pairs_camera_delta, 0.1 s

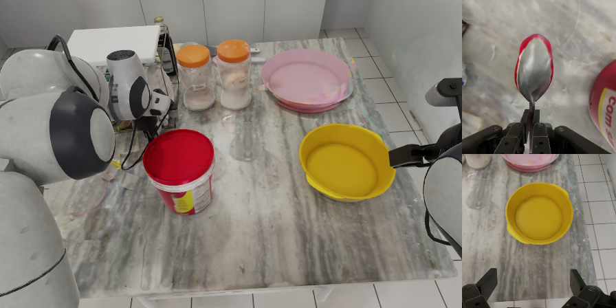R 345 16 571, 6 19 98, 100 -2 -6, 88. L -251 -22 1044, 7 65 76, 62 57 -54, 8. Camera 861, -4 -63 -78

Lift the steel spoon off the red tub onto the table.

L: position x=-2 y=+8 z=+26 rotation rx=+0.9 ry=-1.3 rz=+1.7 grip=-8
